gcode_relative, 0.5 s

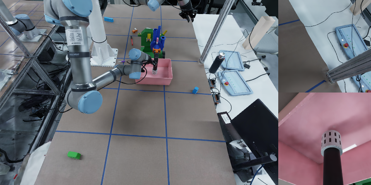R 489 -242 185, 46 55 -70, -76 65 1, 49. L 758 -18 425, 52 19 -83, 78 -51 37, 28. Camera 420 -1132 1012, -3 57 -82, 100 5 0

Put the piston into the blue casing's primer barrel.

T1 G91 G1 X0.0 Y0.0 Z0.0 A0.0 B0.0 C0.0 S48.0
T2 G91 G1 X-0.1 Y1.7 Z-2.7 A0.0 B0.3 C0.3 S28.6
